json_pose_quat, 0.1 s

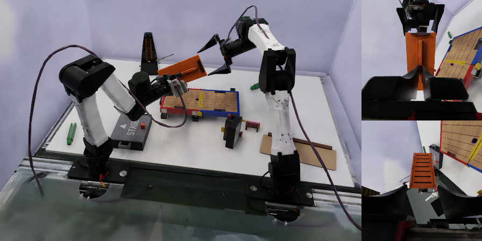R 381 -19 252, -12 89 -44, -23 -46 -86, 90. L 339 77 211, 71 -69 17, -24 -46 -85, 8. Camera -714 -79 863, 77 11 -63, 14 -99 0
{"right": {"position": [0.381, -0.019, 0.252], "rotation": [0.516, -0.846, 0.069, 0.114], "gripper": 0.090}, "left": {"position": [0.339, 0.077, 0.211], "rotation": [0.106, -0.397, 0.509, -0.756], "gripper": 0.008}}

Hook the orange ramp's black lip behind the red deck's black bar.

{"right": {"position": [0.380, -0.009, 0.246], "rotation": [0.516, -0.846, 0.070, 0.115], "gripper": 0.091}, "left": {"rotation": [0.106, -0.396, 0.509, -0.757], "gripper": 0.000}}
